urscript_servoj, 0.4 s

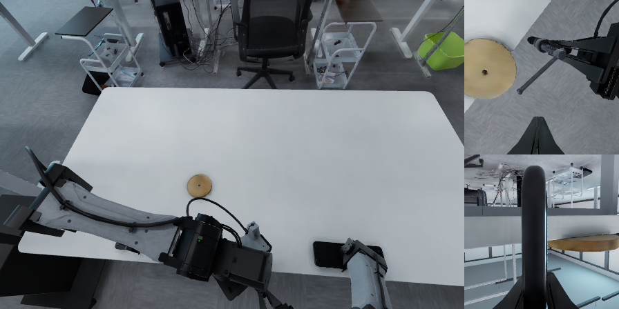R joints 143 132 68 -76 59 -36, -104 -52 24, 83 45 -34, -48 88 0, 13. L joints -101 83 69 -61 6 -55, -76 15 151, -15 -23 -96, -71 -66 27, 0. Camera -81 1 723, 50 8 -86, 8 -100 -4
servoj([2.5028, 2.3022, 1.1926, -1.3228, 1.0293, -0.6313]) # right
rq_move(220) # right
servoj([-1.7638, 1.4571, 1.2068, -1.0646, 0.1038, -0.9666]) # left
rq_move(255) # left

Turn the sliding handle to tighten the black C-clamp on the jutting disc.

servoj([2.3978, 2.2017, 1.0701, -1.1648, 1.1283, -0.8046]) # right
rq_move(255) # right
servoj([-1.8244, 1.4042, 1.1583, -1.1097, -0.0465, -1.0354]) # left
